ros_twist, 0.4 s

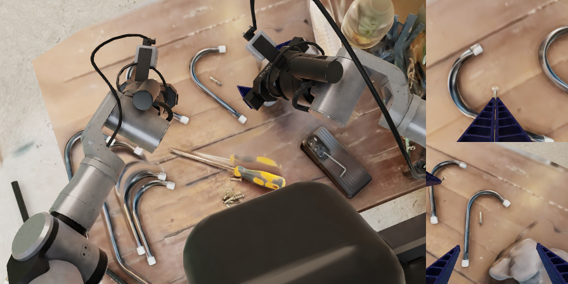R 418 -188 130, 53 31 -79, 50 -87 -1, 103. L 485 22 37, 45 -23 -86, -46 -89 0, 4. Camera 136 16 1193, 16 -6 -99, -36 -93 0

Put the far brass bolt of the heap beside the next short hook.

right_twist: {linear: {x: 0.000, y: 0.000, z: 0.000}, angular: {x: 0.00, y: 0.00, z: 0.00}}
right_gripper: {position: 0.103}
left_twist: {linear: {x: 0.003, y: 0.003, z: -0.032}, angular: {x: 0.00, y: 0.00, z: 0.00}}
left_gripper: {position: 0.000}
